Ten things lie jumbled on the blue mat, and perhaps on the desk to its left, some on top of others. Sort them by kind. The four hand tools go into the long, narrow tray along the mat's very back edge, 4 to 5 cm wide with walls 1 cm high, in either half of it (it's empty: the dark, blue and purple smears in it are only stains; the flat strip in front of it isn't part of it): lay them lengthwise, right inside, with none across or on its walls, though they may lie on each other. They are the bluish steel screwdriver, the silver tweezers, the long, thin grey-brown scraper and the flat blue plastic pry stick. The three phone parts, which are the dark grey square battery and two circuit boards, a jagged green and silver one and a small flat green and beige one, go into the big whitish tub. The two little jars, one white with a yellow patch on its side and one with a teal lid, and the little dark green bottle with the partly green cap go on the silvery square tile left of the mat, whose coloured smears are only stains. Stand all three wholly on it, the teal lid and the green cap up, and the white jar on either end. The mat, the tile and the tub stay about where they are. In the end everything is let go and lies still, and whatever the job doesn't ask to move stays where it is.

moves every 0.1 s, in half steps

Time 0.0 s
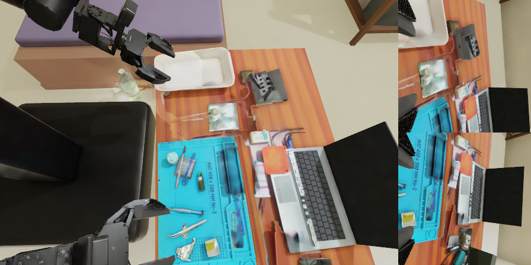C567 R488631244581557515519499402082e366546223 L482631360582556493491500400082e360545372

R502518500497498510489 L499510486500500502500
R506534500493498518489 L498518470502500504500
R514538503490496525479e547524461 L496528450501502510492e519512517
R514542505488494531483e563532456 L496532440501504516492e526516526
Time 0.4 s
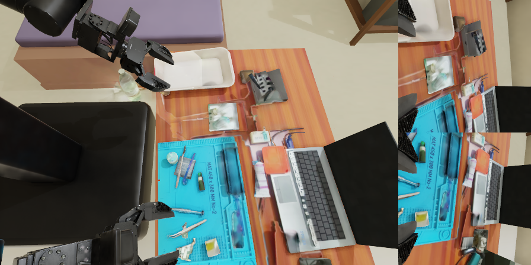C567 R488639243571570512520497402068e372549220 L481636355579562494491501400080e362547372

R518542505486490533476 L499534434503506518488
R517542509489492535483 L503530434503506516491
R518540505489492535477 L501530436501504516490e534528498
R520540503490492533483 L500528438501504516494e538528501
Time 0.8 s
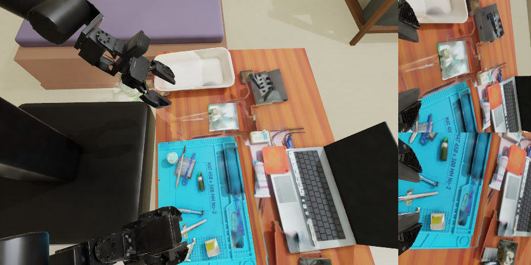C567 R490649244549587509527494404044e389558218 L480643343570572493488502401068e368552372

R516544503489492535480 L501530436503506516492
R514546503489490535487 L501532436503504516494
R516546505491490535492e622524505 L501532436501504516491
R514548503491490537500 L500532438501504516493e551530490
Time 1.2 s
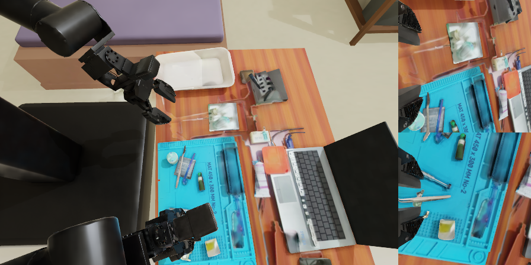C567 R491658245524597505534496406028e411564219 L479651331560580493486502401060e375558368

R514548495489490537500 L500532438503504516493e557530494
R512548499489492537500 L501532436503506516500
R510550503492494529500 L501532434501506518500
R512550501494494522500 L501532436501506518500
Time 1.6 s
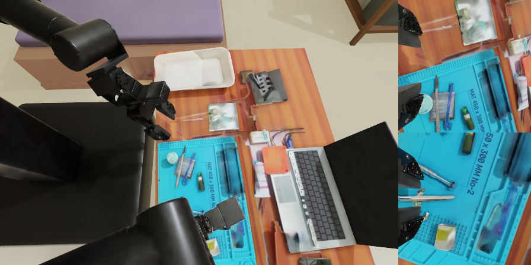C567 R494668245502600500540500408028e433564224 L477658319548587493482502402054e385563363

R504530496497496512500e558486506 L502530438501504516500e562524478
R502510498e527490494 L500530440501504516500e565520485
R501502492 L503518464499506510500
L504514468499504508500
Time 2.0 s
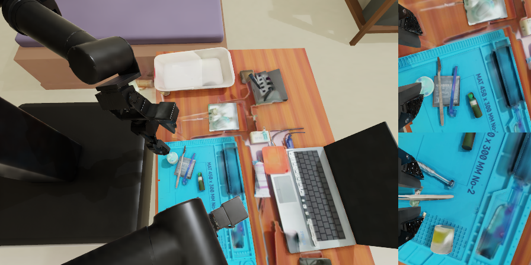C567 R494671244499600499541500409028e440562224 L477663310539592492479501402054e395566360

L500520468501502508500
L501518460501502508500e545508491
L502512472500502506500e544508507
L505508482
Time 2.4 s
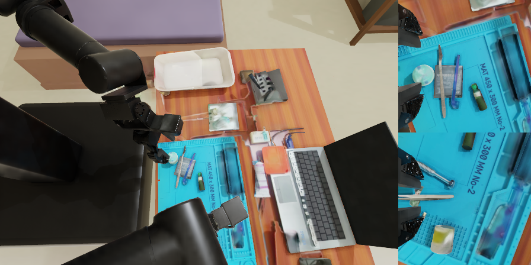C567 R494671244499600499541500409028e440562224 L476667304534594492478500402054e401568358

Re509494489 L503508486
Re511492487 L499508482502502502500
R502500494 L501506484e527502510
L503504484e529502516
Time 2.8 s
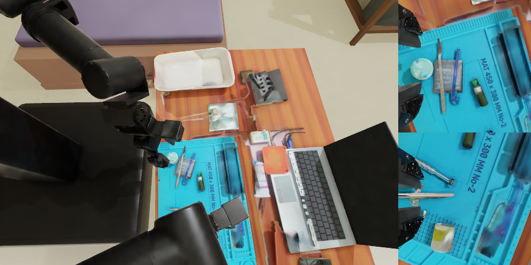C567 R495671244499600499541500409028e441561222 L476668301533594492478500402054e405568357

R498500506 L503508490
L501508486
L501504490
L500500494e509500509
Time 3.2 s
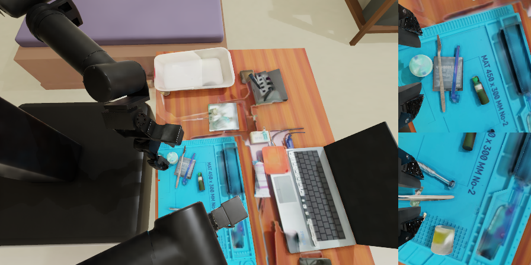C567 R494671244498600499541500409028e441561222 L476669300533594492478500403054e407568358

Le509500511
hold
hold
hold
R500496500500500500495 L504496500
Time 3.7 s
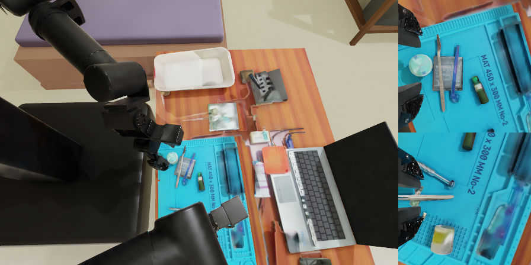C567 R494671244499600499541500409028e441561222 L476669300533594492477500403054e408568359

R498492500500500500495 L504494498
R498518500500500500492 L504518498
R498546500500500500494 L502544500e530500504
R494550500 L498546502e534500504
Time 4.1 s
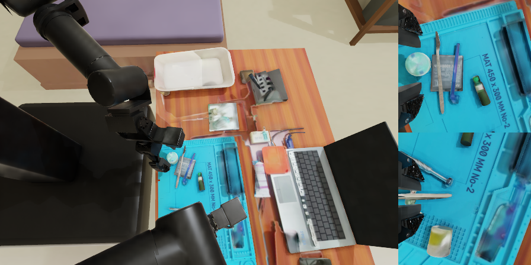C567 R494676244499600499541500409021e442561224 L476674299533594492478500402054e411568358

R494540502 L500538502
R498526502 L502526498
R498520502e518494505 L500518498
R500512502e516494501 L502508500500500500485
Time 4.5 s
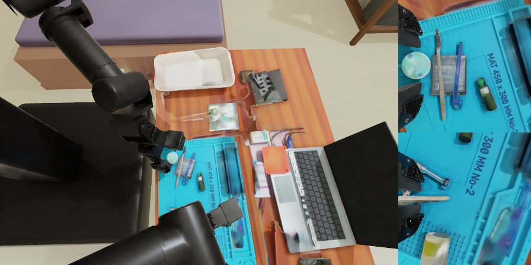C567 R494681245499600500541500409020e444561226 L476679300533594493477500403053e414568358

R500508494 L502504500500500500485e519498513
R500504498 L502500498498500500473e521498518
L502500502500502500480
R500500504502500500486 L500500502500500500487
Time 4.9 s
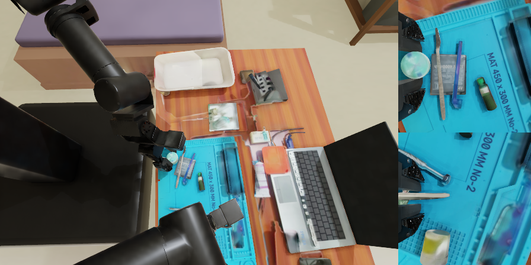C567 R494682244499600499541500409018e445560226 L477680299533594492477500403038e416568360

R500500504502500500486 L500500502500500500487
R500500502500500500490 L500500500500500500487
Le515498511
L500496500e517498515
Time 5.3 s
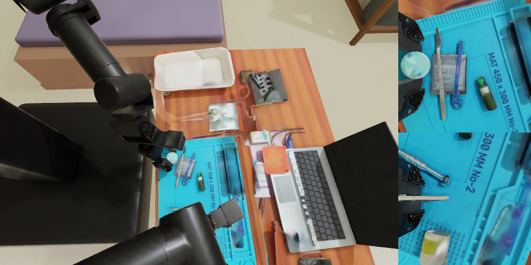C567 R494682244499600499541500409009e445560226 L476679299533594492478500403038e417568360

L502494502
R498496502 L502482498
R498492502 L500472498
R500482502 L498460498
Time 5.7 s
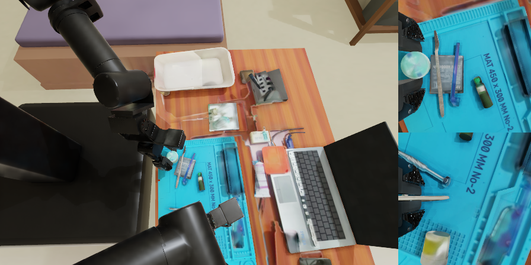C567 R494680244499600499541500409008e445560225 L477675299533594492477500403038e418568363

R500474500e499494480 L498452502
R502472500 L498468500e506496525
R502478496 L498490500e513496517
R502482502
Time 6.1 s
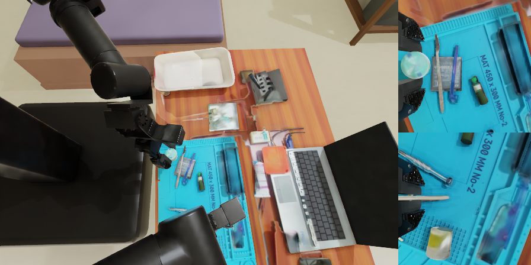C567 R494676244499600499541500409008e444559222 L477670300533594492477500403038e418567367

R498484502
R500484500
R500486502
R500486500
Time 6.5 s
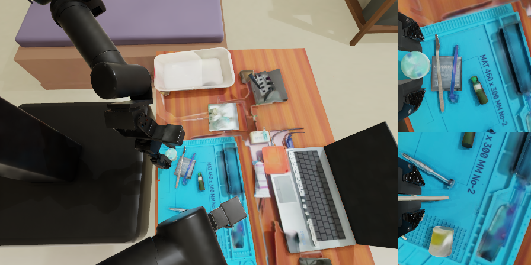C567 R494673244499600499541500409008e443559220 L477670300533594492477500403038e418567367

R500490500
R500496500 Le510498507
Le510498507
hold
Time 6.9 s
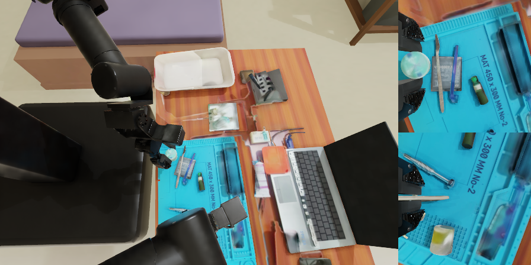C567 R494672244499600499541500409008e443559220 L477670300533594492477500403038e419567368

hold
hold
R510490501500492498500 L513500511
R522480502500484496500 L526500526
R536474501500472494500 L545502543
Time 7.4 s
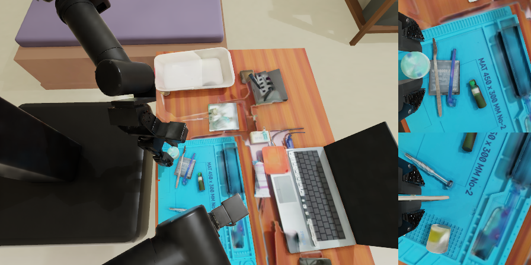C567 R496670244500600500548500412008e444558218 L479670302533594492477499403038e421567369

R540476503501464492500 L554502552
R544480501499462490500 L558500554
R542484503499462490500 L558500554
R542488503499462488500 L558500552
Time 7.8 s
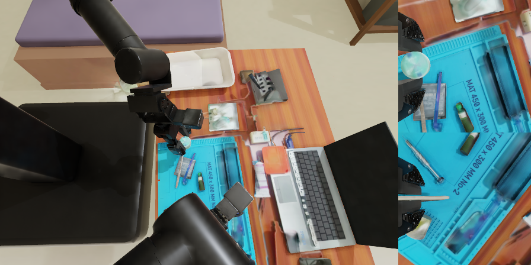C567 R505666245507600501568496427008e450553213 L490671312533594492477499403038e426565373

R542492503497462490500 L558500552
R542496503497462490500 L558500554
R544496503497462490500 L556500554
R540500495495464492500 L556500554
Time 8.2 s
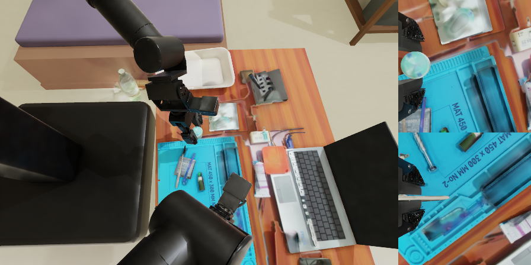C567 R513665246513599502585489448008e455549211 L500672322533594491477499403038e432563377

R542500499495464490500 L556500554
R542502497493464489500 L558500554
R540506495493464491500 L558500554
R540508497493464491500 L560498554
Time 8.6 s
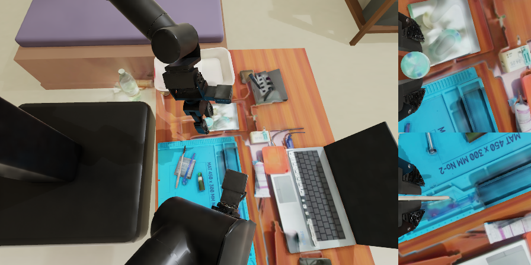C567 R522666246520598502594481472008e459547212 L510672332533594491477499403038e439560378

R542508499493464489500 L558498556
R538514499493464489500 L558498556
R536520499491464491500 L558500554
R528530496489466491500 L556502552
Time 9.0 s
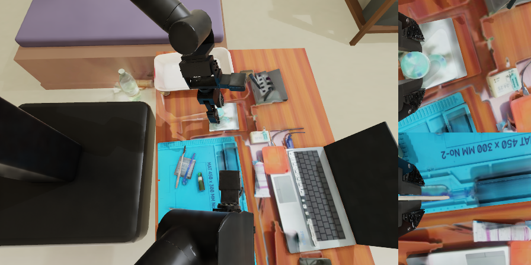C567 R529669247527596503596473498008e462546215 L520673342533594491477499403038e445557378

R522530496491468491500 L553502546
R511522493492480493500 L536500531
R509522491496490496500 L528504524
R508524499498494498500 L527510520
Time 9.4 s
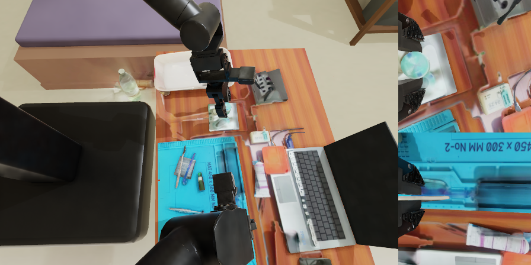C567 R532674247530595504594469512008e463547220 L527674348533594491477499403038e451554376

R502524496498496500500 L526508524
R502520494496496500500 L525504518
R502512494 L515502509
R500510496 L510506505
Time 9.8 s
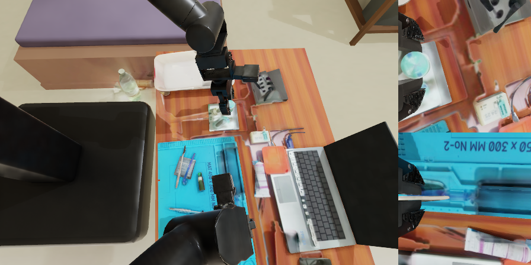C567 R533677247530595503594469514008e463549224 L530675351533594492477499403038e455553372

R500510496 L506510504
R500512498 L506512504
R500510498 L508510503
R498506498500500500512 L506510500
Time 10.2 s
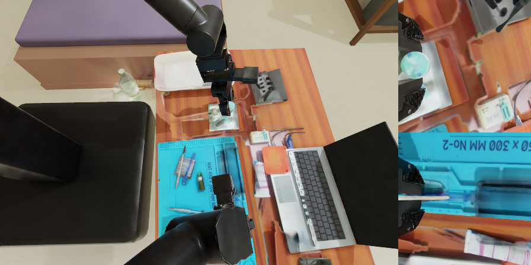C567 R533679247531595503594469514009e463550227 L530678352533594492477499403038e457553368

R498504496500500500512 L506510502
R500502498500500500510 L504504502500500498514
R500500498500500500505
L498502504502500500513
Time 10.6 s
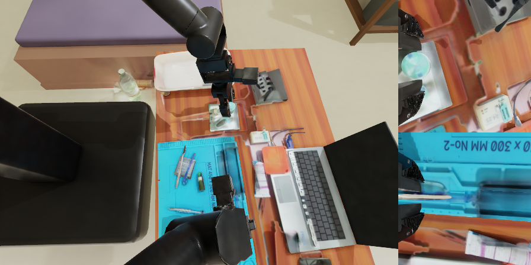C567 R532679247531595503594469514019e462550227 L531679352534594492477500403048e458552365

L500502502500498500507
hold
L504498500
hold
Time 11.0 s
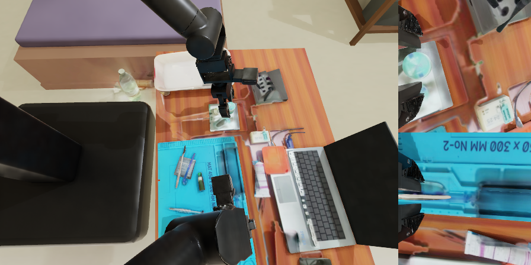C567 R532679247530595503594469514019e462550226 L531679352534594492478499402052e457552366

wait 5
R500482500 L498486502
R498462500 L494470502
R482464525504506504500 L490450501
R466474554508508507500 L488438499
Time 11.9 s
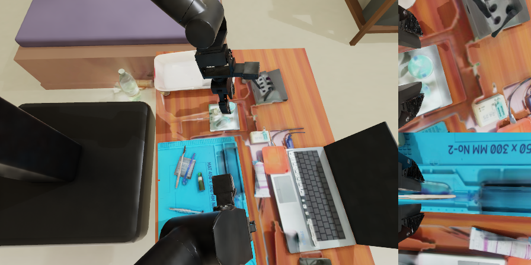C567 R530673248529596502595471510019e462548220 L530672353534594493478500402052e453553376

R455486571511510509500 L494440498
R452494561509514511500 L498448498
R452496557507514511505 L496474498
R451496563509512511505 L498492498
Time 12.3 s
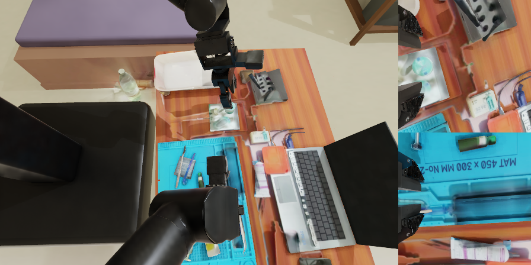C567 R521672259523597506597477500021e461549219 L530663353534594492478500402052e450552384

R451496563509512511505 L494502500
R452498559507514511500 L496502498
R454498561507514509500
R451496563507514509500
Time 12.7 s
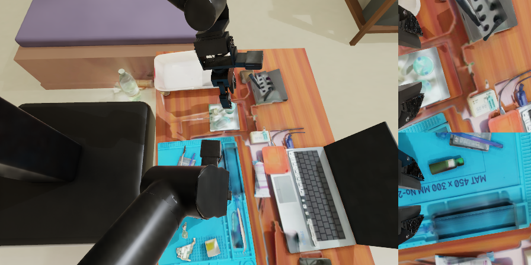C567 R512672270517598509598484489024e459551222 L530663352534594492478500402052e450552384

R452496559507514511500
R452496561507514511500
R454496559507514511500
R454498557507514513500
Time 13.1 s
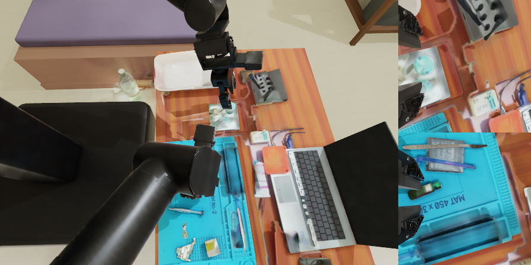C567 R502671282510599512597493478024e456554226 L530663352534594492478499402052e450552384

R473498536504508506500
R478498528504506504500e485514517
R474498528502508506500
R467498538503508508500
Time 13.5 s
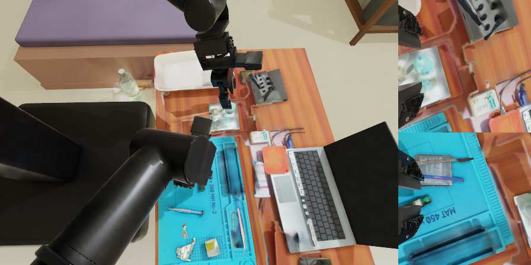C567 R497671288506599514596498473024e454557230 L530663352534594492478499402052e450552384

R480498529504506504500
R485500515
R485500515
R484498521502500502500
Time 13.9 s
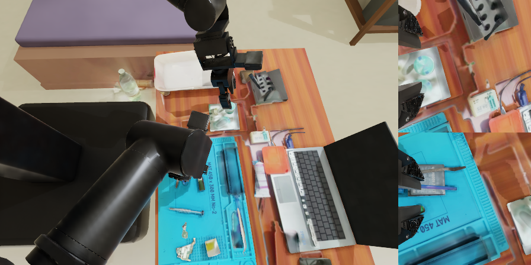C567 R494670291506599515596499471024e453558232 L530663352534594492478499402052e450552384

R489498515
R489498513
R489500513500502502500
R487500515
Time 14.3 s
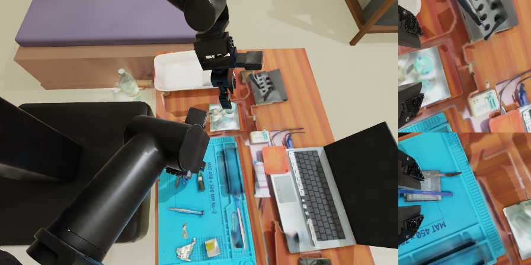C567 R492670294505599515595500470024e452558233 L530663352534594492478499402052e450552384

R493500510
R496500504
hold
hold
